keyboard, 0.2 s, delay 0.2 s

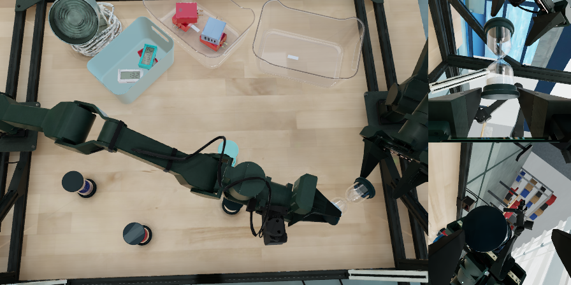R 316 699 120, -57 30 -76, 34 -76 -55, 79. L 219 710 62, 95 6 -29, 10 -99 11, 46. Camera 909, 1 96 27, 100 -1 0

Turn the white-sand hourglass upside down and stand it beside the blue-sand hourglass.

R> d2 r3 w3 L> a7 f9 w4 k6 q2 j5 x46
